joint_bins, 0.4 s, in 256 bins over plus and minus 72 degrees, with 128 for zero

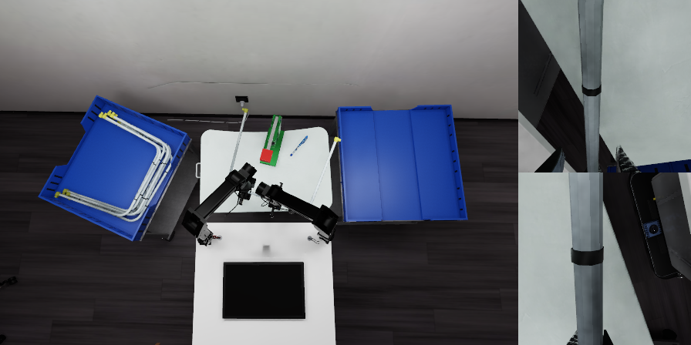R joints 58 100 72 -66 3 168, 169 -63 145, -3 -10 -99, -94 35 -1, 13. L joints -41 91 75 -64 12 -111, 221 64 197, -10 -25 -96, 94 -35 -1, 34. Camera 6 3 1712, 20 1 -98, -3 -100 -2

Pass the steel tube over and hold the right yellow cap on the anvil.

128 128 128 128 128 128 0 125 133 116 144 129 125 99
